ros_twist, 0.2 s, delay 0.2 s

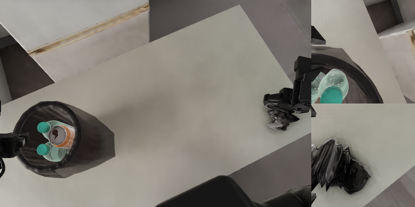R 235 -468 67, 0 0 -100, -59 -81 0, 106. L 429 362 215, 34 -16 -93, -39 -92 2, 29. Camera 157 42 1050, 25 -10 -96, -37 -93 0

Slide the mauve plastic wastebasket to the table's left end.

right_twist: {linear: {x: 0.000, y: 0.000, z: 0.000}, angular: {x: 0.00, y: 0.00, z: 0.00}}
right_gripper: {position: 0.106}
left_twist: {linear: {x: -0.001, y: 0.062, z: -0.001}, angular: {x: 0.01, y: -0.01, z: 0.04}}
left_gripper: {position: 0.000}
